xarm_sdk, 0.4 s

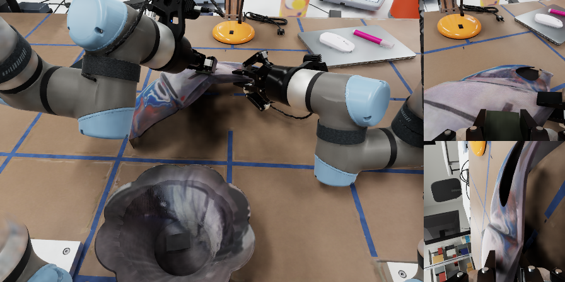R 507 -14 87, 67 66 -34, -33 -15 -93, 22. L 500 64 120, 67 -42 -62, -45 -88 11, 38. Camera -68 11 481, 68 5 -73, 6 -100 -1
right.set_servo_cartesian([506.6, -14.1, 86.7, -110.3, 6.7, -48.1])
right.set_gripper_position(212)
left.set_servo_cartesian([500.4, 63.9, 119.6, 170.3, -51.1, -19.6])
left.set_gripper_position(365)

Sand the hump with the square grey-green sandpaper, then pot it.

right.set_gripper_position(3)
left.set_servo_cartesian([494.1, 59.2, 120.1, 172.3, -51.7, -21.2])
left.set_gripper_position(3)
